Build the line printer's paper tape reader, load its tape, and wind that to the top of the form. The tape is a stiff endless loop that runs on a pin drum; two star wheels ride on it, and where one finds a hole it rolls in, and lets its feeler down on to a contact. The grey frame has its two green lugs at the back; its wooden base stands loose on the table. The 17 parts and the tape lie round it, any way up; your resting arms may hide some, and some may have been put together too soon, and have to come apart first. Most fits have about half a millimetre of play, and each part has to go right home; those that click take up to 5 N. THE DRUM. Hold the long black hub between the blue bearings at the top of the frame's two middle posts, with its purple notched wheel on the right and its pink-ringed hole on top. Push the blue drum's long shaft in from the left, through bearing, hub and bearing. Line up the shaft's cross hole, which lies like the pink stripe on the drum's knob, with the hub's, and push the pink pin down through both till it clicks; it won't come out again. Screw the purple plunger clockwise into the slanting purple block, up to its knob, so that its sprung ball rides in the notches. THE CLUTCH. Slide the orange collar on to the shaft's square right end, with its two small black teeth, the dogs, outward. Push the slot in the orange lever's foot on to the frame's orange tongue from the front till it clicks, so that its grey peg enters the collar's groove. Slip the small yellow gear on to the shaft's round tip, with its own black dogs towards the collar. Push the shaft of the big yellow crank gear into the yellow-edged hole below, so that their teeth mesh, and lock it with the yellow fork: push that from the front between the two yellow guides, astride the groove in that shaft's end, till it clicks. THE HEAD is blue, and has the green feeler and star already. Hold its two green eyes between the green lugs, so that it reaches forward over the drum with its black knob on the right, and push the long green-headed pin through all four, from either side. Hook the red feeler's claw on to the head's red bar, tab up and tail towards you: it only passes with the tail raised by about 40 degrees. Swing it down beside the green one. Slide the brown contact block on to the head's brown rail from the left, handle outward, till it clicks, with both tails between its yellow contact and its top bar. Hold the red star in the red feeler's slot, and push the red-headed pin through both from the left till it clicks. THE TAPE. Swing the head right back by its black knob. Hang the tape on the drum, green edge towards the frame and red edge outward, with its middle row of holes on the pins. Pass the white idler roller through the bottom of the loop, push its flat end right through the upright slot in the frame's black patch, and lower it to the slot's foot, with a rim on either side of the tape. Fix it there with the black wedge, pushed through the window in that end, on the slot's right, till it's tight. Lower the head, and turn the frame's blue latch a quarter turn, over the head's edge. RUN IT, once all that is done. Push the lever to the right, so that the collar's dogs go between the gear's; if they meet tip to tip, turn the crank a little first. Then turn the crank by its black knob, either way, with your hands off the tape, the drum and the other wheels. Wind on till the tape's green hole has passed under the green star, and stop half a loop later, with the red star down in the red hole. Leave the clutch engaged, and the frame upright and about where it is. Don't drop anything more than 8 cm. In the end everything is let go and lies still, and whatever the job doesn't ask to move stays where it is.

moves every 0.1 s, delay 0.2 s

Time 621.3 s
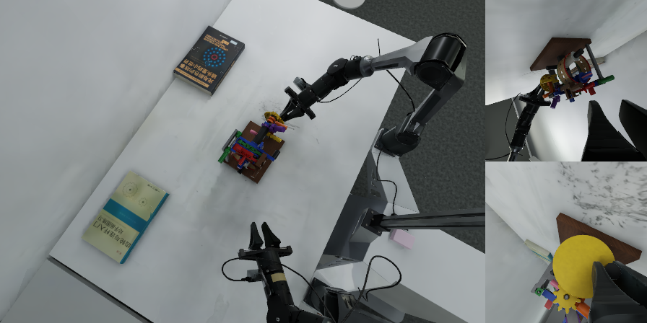C575 R535704342431560459572550452014 L510677250481547586406465498027

R506525506502502495490
R504524508501503495490
R502521510502503495490
R500520511502503496490
